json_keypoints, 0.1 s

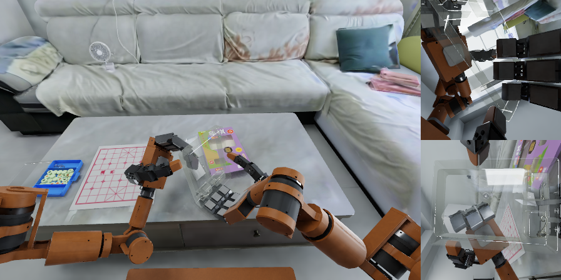R 527 -41 158, 70 54 47, 23 -79 57, 114, tips -128 -30 147, -226 -162 111, -204 -195 108, -176 -221 95. L 485 75 239, -53 -82 19, 80 -56 -18, 15, tips -135 66 122, -122 93 117, -85 107 115, -64 133 105. Base. Camera 88 1 681, 74 0 -67, -1 -100 0
{"right": {"points": [443.1, -105.9, 101.8, 511.9, 11.7, 119.9, 542.9, -94.4, 195.6], "thumb": [-127.9, -30.2, 147.4], "index": [-225.8, -162.0, 111.5], "middle": [-203.8, -194.9, 108.0], "ring": [-175.7, -220.7, 95.4]}, "left": {"points": [548.7, 173.5, 216.5, 498.6, 64.8, 236.1, 470.6, 84.4, 242.5], "thumb": [-135.2, 65.9, 122.4], "index": [-121.7, 93.5, 117.2], "middle": [-85.3, 106.8, 115.2], "ring": [-63.9, 132.5, 105.1]}, "base": [0.0, 0.0, 0.000]}

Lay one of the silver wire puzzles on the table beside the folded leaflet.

{"right": {"points": [443.8, -103.0, 104.2, 511.5, 15.3, 121.7, 542.9, -89.9, 198.4], "thumb": [-128.2, -30.3, 147.3], "index": [-225.4, -161.7, 111.9], "ring": [-175.8, -220.7, 95.4]}, "left": {"points": [553.6, 177.2, 210.2, 503.3, 69.4, 233.4, 476.3, 88.6, 239.7], "thumb": [-135.4, 65.7, 122.5], "index": [-122.1, 93.9, 117.5], "middle": [-85.2, 106.7, 115.2], "ring": [-63.5, 132.1, 104.9]}, "base": [0.0, 0.0, -0.001]}
